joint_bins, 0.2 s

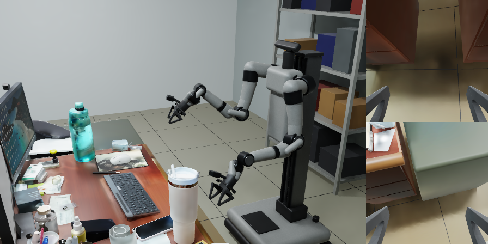R joints -6 -9 11 -122 -6 84 5, 605 -269 116, 68 -21 -71, -29 -96 0, 89. L joints 5 13 1 -96 0 41 0, 593 281 -103, 73 13 -67, 0 -98 -20, 89. Torso joints 520. Base. Camera 1305 1603 828, -36 -87 -34, -92 38 0

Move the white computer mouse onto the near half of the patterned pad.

128 128 128 128 128 128 128 251 128 128 128 128 128 128 128 252 128 135 128 131
